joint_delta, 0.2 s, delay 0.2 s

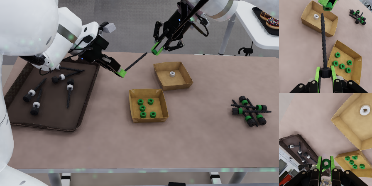R joints 21 26 11 -88 30 125 51, 598 32 143, -6 53 -84, -59 -70 -40, 21. L joints -26 4 17 -129 -63 124 86, 514 169 97, 0 -74 -67, -78 -42 46, 25. Camera -256 197 709, 73 -10 -67, -7 -99 8

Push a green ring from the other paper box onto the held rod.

R475539518547551466479479 L500500500500500500500475
